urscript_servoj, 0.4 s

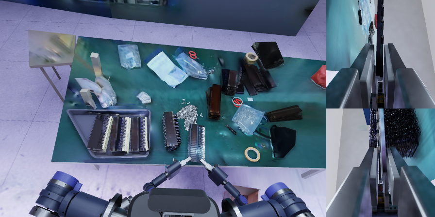R joints 63 -92 -80 -93 120 46 -35, 342 -211 108, 71 70 0, 0 -1 -100, 8. L joints 94 107 -50 -80 -37 -5 -38, 351 -127 110, 60 -80 0, -1 -1 100, 8. Camera -99 46 1339, 56 1 -83, 4 -100 2
servoj([1.1037, -1.6042, -1.4033, -1.6201, 2.0976, 0.7992, -0.6027]) # right
rq_move(233) # right
servoj([1.6359, 1.8626, -0.8668, -1.3990, -0.6450, -0.0879, -0.6687]) # left
rq_move(231) # left

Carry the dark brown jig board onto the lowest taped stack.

servoj([1.1036, -1.5993, -1.4058, -1.6342, 2.0915, 0.7899, -0.5874]) # right
rq_move(249) # right
servoj([1.6400, 1.8723, -0.8791, -1.4118, -0.6396, -0.0687, -0.6620]) # left
rq_move(248) # left
